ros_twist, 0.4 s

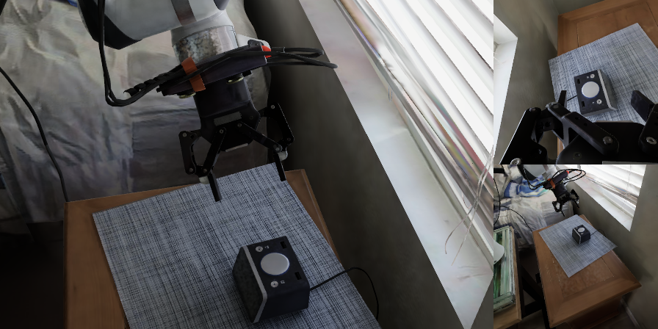R 453 78 171, 12 -70 -70, -95 12 -28, 87. Camera 299 -505 788, 18 71 -69, 97 -25 0

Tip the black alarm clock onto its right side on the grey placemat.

twist: {linear: {x: 0.004, y: 0.032, z: -0.076}, angular: {x: -0.18, y: 0.29, z: 0.15}}
gripper: {position: 0.087}
